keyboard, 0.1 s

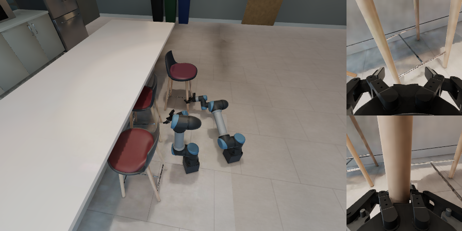R 169 1518 1792, -93 33 18, 23 10 97, 15. L -92 1418 1316, -77 60 21, 38 18 91, 85. Camera 1746, 0 71 70, 100 0 0

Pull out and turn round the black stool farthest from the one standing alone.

R> d2 w3 x1
